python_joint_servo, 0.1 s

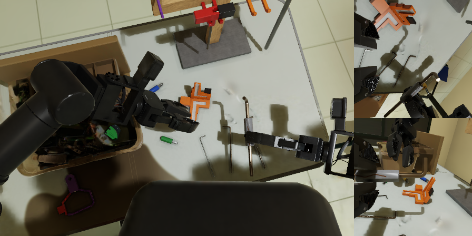R joints 11 -103 59 -134 -118 -16 32, 224 -188 95, 46 80 -38, 0 -43 -90, 21. L joints -53 41 -65 -108 76 60 -21, 309 -47 83, -22 -75 -62, -81 -22 54, 30. Camera 156 24 780, 23 -5 -97, -23 -97 0
right.servo_j([0.194, -1.796, 1.024, -2.345, -2.054, -0.277, 0.566])
right.gripper.move(0.021)
left.servo_j([-0.925, 0.709, -1.132, -1.888, 1.334, 1.039, -0.360])
left.gripper.move(0.030)

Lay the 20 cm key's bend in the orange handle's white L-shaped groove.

right.servo_j([0.211, -1.740, 1.041, -2.328, -2.036, -0.293, 0.614])
right.gripper.move(0.000)
left.servo_j([-0.873, 0.737, -1.100, -1.905, 1.399, 1.010, -0.316])
left.gripper.move(0.029)
